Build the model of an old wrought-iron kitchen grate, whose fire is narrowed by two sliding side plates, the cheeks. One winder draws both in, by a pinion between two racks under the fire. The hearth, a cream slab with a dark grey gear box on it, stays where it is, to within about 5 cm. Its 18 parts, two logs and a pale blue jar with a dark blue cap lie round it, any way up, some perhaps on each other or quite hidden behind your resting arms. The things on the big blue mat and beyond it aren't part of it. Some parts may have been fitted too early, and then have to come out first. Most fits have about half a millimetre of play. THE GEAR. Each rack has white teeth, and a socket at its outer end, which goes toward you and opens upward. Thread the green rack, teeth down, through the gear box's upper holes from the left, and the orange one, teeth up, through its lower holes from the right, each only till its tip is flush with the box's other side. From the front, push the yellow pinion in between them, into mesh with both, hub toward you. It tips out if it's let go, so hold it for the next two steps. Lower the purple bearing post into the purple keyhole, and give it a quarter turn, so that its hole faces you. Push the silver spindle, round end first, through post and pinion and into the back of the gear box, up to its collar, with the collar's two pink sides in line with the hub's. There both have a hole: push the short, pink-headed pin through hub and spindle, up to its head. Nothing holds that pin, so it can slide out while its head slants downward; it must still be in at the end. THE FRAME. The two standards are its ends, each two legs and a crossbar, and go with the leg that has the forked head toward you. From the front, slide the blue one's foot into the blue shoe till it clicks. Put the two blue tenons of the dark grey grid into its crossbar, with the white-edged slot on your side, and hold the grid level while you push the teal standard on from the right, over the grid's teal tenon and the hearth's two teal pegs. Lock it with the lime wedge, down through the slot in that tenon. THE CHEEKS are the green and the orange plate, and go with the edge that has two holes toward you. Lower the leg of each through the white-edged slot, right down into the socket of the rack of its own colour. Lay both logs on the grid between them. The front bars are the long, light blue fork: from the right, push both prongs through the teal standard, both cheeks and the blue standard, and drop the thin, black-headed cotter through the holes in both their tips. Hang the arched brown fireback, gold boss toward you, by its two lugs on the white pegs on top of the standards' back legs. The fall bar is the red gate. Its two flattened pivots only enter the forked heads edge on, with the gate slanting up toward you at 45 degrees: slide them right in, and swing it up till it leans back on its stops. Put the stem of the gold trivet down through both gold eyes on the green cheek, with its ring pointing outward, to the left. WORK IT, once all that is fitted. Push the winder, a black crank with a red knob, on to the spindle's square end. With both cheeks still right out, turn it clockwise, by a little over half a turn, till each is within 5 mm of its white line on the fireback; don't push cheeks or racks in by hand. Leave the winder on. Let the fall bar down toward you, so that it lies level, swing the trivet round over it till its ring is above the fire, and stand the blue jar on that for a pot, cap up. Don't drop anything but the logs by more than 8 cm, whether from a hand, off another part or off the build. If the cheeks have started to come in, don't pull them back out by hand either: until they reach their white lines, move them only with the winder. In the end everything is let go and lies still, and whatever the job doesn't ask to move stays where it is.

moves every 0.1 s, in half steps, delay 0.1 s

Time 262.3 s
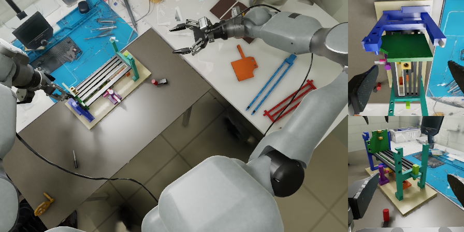C574 R498717377402520490489499599091e614650329 L409715333520596521425500567083e420617234

R579540468494536495500e610526401 L501502498516458485500
R594548460492544494500e570470407 L501502494517454483500e488488435
R601548459494552495500 L505500494517452482500e498482437
R619562454492556489500e488400446 L495504487517450483500
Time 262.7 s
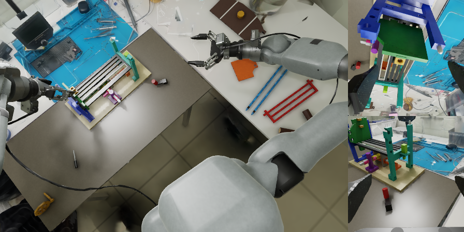C574 R515726374405524518519501598100e629648313 L408715334521589540408504539083e415617222

R618574445485554489500e509448442 L494506484517450483500
R611566450488552492500 L501508483515450478500e504488444
R611562452490552493500 L507508481512450475500e515482458
R611560457492554494500e555524420 L493510477506446472500
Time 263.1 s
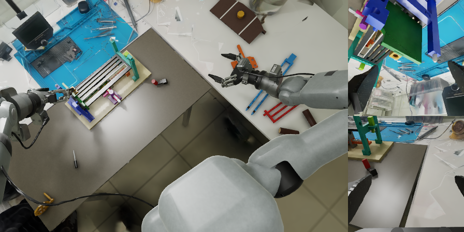C574 R540740366421533552556503583100e631636301 L407715333514580559401516502083e414616210

R607556459492554494500e551530424 L494510480505446465500
R597552463492548494500 L493508477502448459500
R589548464494544495500 L494508471500448453500e500502471
R576542469494538495500e528534458 L489508471496452447500e498504477
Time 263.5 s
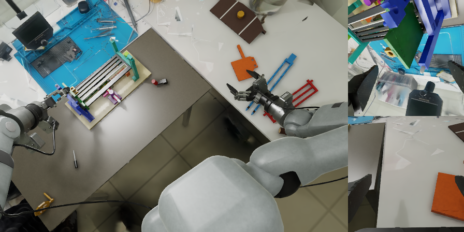C574 R563751359448540575583502556100e640641288 L405717329511574566417543465083e413617202

R562538471495532497500 L488510468491456443500
R547526480496524498500 L481508469490460440500
R536524484496520498500 L482508467489464438500
R525516489498514499500e514522475 L478510466488466435500
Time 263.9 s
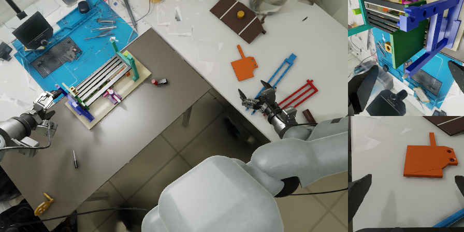C574 R576758354467543584593500537100e644647283 L404718323522571567458569441083e411620198

R516514490497510501500e514520471 L480510467487470432500
R511506496500506500500 L476510467487470432500e444586454
L471510469488470435500e439610436
Re511510463 L475498473492472432500
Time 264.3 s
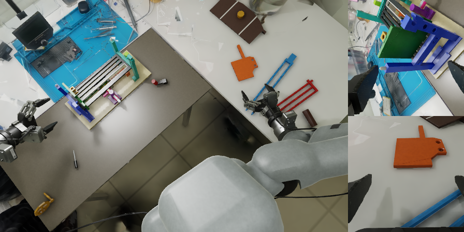C574 R580760352472544585595500531100e646650279 L401719315541561568511570430083e404630194

Re512514450 L475496473492472432500
R499496502 L466498469488474435500e477568469
L462500467488476437500e478576466
Re509516451 L456490475492476441500
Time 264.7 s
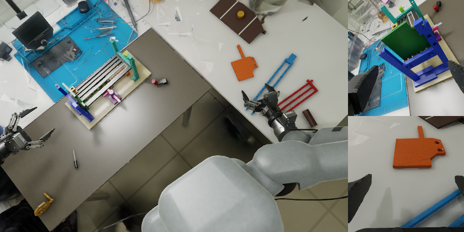C574 R580760352472544585595500531100e647651274 L396718309553543573556547432083e397646187

Re513520435 L456492477492480446500
L456492480494484455500
L460496481497486463500e494548480
Re507522442 L472494485497490472500e497542479
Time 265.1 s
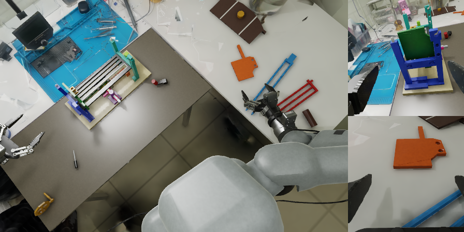C574 R580760353472544585595500531100e648653268 L387716304555526579578518440083e395655183

Re509526429 L479494488498492477500
L485490495498494481500
L487496494499494484500
Re503516461 L493496497500496491500
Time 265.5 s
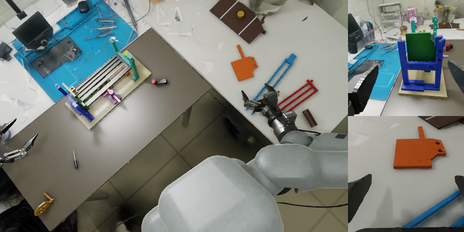C574 R580760353472544586595500531100e649656262 L383716302554519582583503445083e394661181

Re503516461
L502496501
L502494501
L501494503
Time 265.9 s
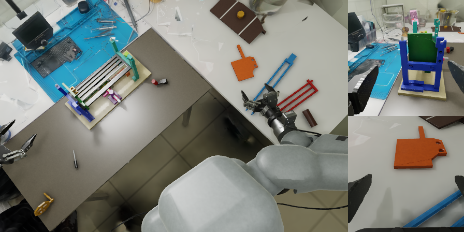C574 R579760352472544585595500531100e649657258 L382716302553518583584500446083e394661180

L502496501
hold
hold
hold
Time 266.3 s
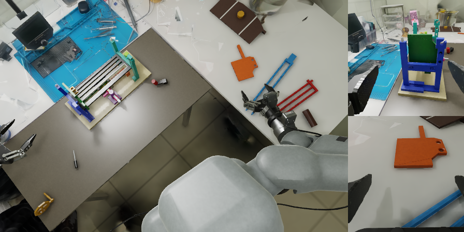C574 R579760352472544585595500531100e649657257 L382715302553518583584500446083e394661180

hold
R502498501493500497500
R504494500487500494500
R503486504491500496500
R501490503494500499500e494484480
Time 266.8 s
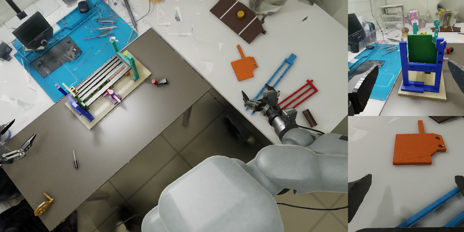C574 R580760352474550582595500531100e648655256 L382715302553518583584500446083e394661180

R501494503e498494486
R503494504
R499496502
hold
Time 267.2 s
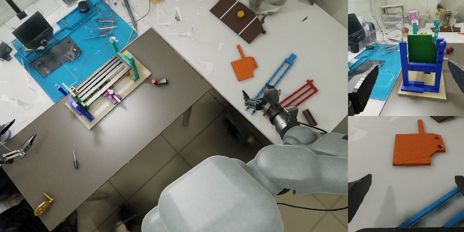C574 R580759352473552581595500531100e648653254 L382715302553518583584500446083e394661180

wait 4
R496512518501500498500
R491524533
R488528541
R490528541
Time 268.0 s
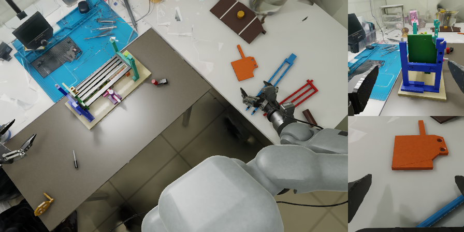C574 R579761357474551582595500531100e649657259 L382715302553518583584500446083e394661180

R489524537
R491522533
R494518528
R493516523e499512539
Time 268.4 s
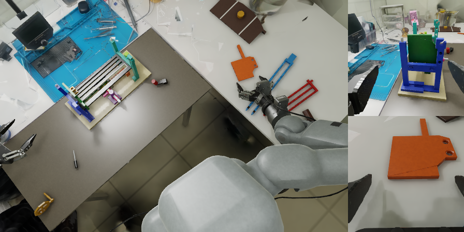C574 R576766364474551582595500531100e650663268 L382715302553518583584500446083e394661180

R497514516e498506532
R499510511
R502506505
hold
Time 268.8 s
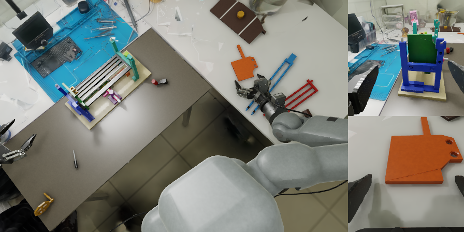C574 R575768366474552582595500531100e650665273 L382715302553518583584500446083e394661180

hold
hold
R502502501501500498460
R502502501501500498460
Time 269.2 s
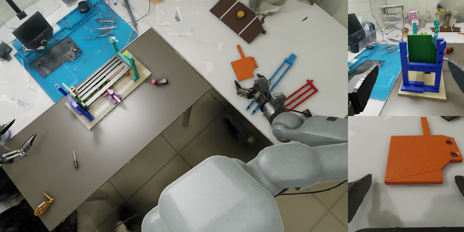C574 R575768367474551582595499531095e650665273 L382715302553518583584500446083e394661180

R500500500500500500460
R501502498498500499460
R503502499498500499460
R501502498500500500460
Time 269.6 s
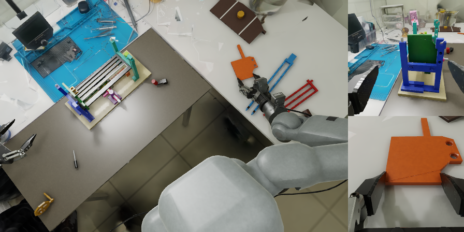C574 R575768367474551582595499531068e650665273 L382715302553518583584500446083e394661180

R501502498500500500460
hold
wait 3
R501478498
R501454498
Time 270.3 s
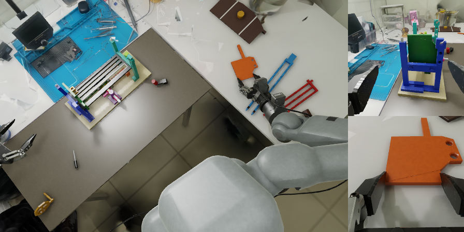C574 R576767367474552582595499531068e650665272 L382715302553518583584500446083e394661180

R469428501519488498490
R435416503538474494490
R415428493547466489490e498508543
R404438488552462487490e497522563
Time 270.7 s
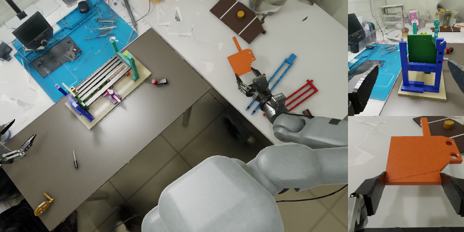C574 R568753367466537586590487541068e650663270 L382715302553518583584500446083e394661180

R404444488552460487490
R409442493554462488490
R410438494557462487490
R409438493555460486490
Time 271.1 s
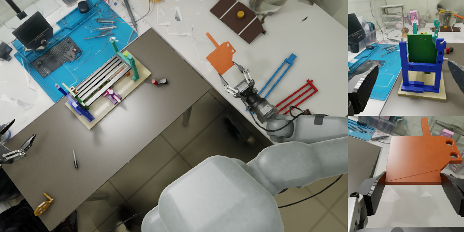C574 R547740365443507582572458554068e649669282 L382715302553518583584500446083e394661180

R412440494555462486490
R412438494560462486490
R415442493560462486490
R421444494560464486490
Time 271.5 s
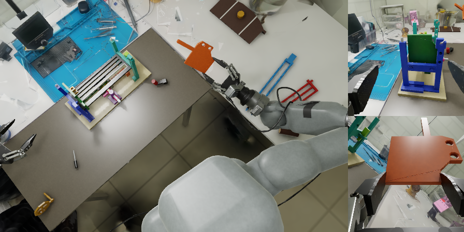C574 R528728362421485559550428548068e646674293 L382715302553518583584500446083e394661180

R425448491561466487490
R428450489561466487490e470506559
R431456488561464487490
R433460487561466487490
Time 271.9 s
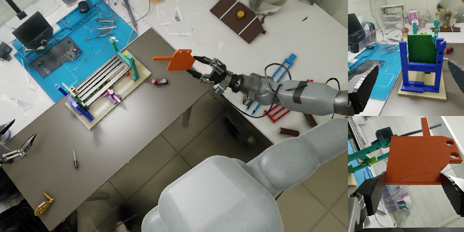C574 R512719358407475527531407522068e641676305 L382715302553518583584500446083e394661180

R438464487561468488490
R440464483562466489490
R442468482563468488490
R446468484565470488490
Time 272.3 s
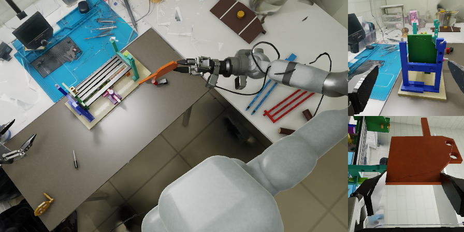C574 R499713354402481492520403484068e634677315 L382715302553518583584500446083e394661180

R448470480564468490490
R448470480562468489490
R447474486562468489490
R445474490562468489490
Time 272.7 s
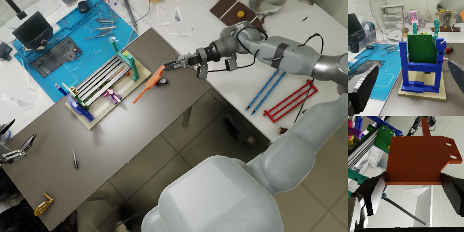C574 R488710348407501464520418446068e625676325 L382715302553518583584500446083e394661180

R444476496560468490490
R445474501558466489490
R439478512561466487490
R436476519563464488490
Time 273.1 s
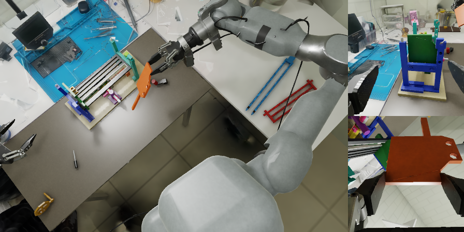C574 R477707347420529448531446422068e611669336 L382715302554518583584500446083e394661180

R434476533560462486490
R432478548558464485490
R431482563553466485490
R433488568547468484490
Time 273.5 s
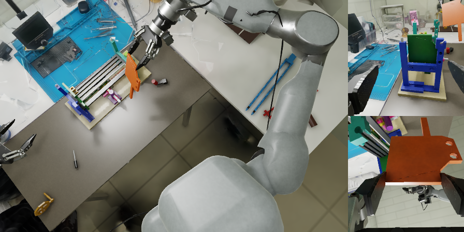C574 R463705352440560447551478417068e586656344 L382715302554518583584500446083e394661180

R440492571541474484490
R447490566537478486490
R459492556529484489490
R468492545521488492490
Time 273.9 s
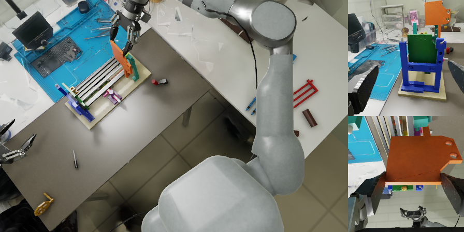C574 R452704364458580457567495426068e558646344 L382715302554518583584500446083e394661180

R479494536516492494490
R484494530514494493490
R495496520509498495490
R506500516506502496490e494494495
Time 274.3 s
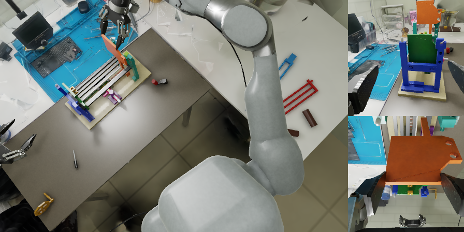C574 R446703368464585462573500431068e545640340 L382715302554518583584500446083e394661180

R505500509
hold
hold
hold
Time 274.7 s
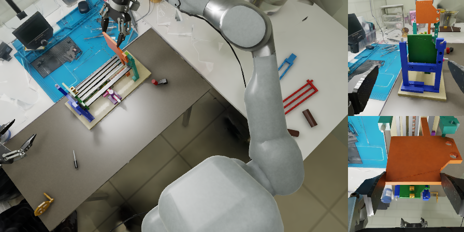C574 R447703370464586464572501431068e544639339 L382715302554518583584500446083e394661180

hold
R499506497
R500512496498502499490
R501514498
R500512500
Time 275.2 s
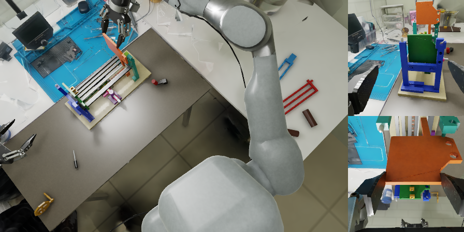C574 R447704370464586463572500430068e545639339 L382715302554518583584500446083e394661180

R500510500
R502508501
R502508501
R502508501e495492496
